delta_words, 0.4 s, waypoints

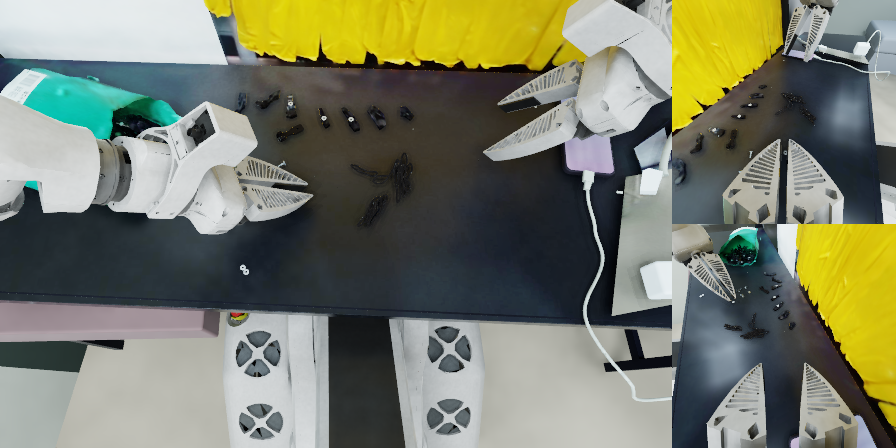R 217 479 324, -46 87 18, 36 0 93, 69. L -54 520 250, 62 74 27, 39 1 -92, 11. Camera 549, -1 93 37, 100 1 0

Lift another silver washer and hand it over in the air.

R right 0 close 1 L left 1 down 12 near 3 tipaway 0 open 1
